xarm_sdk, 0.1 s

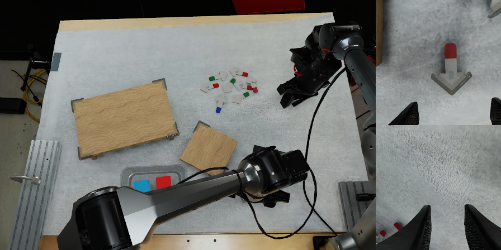R 372 -207 72, -22 31 -92, 30 -88 -37, 29. L 134 -80 67, 1 -1 -100, -27 -96 1, 60. Camera 18 48 837, 36 2 -93, -1 -100 -2
right.set_servo_cartesian([371.5, -207.3, 71.7, -158.1, 5.8, 21.5])
right.set_gripper_position(246)
left.set_servo_cartesian([134.4, -80.4, 66.7, 179.5, -0.4, -15.8])
left.set_gripper_position(510)

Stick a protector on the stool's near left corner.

right.set_servo_cartesian([371.5, -207.3, 71.7, -158.2, 5.7, 21.5])
right.set_gripper_position(248)
left.set_servo_cartesian([134.7, -82.9, 61.4, 179.7, -0.2, -16.5])
left.set_gripper_position(514)
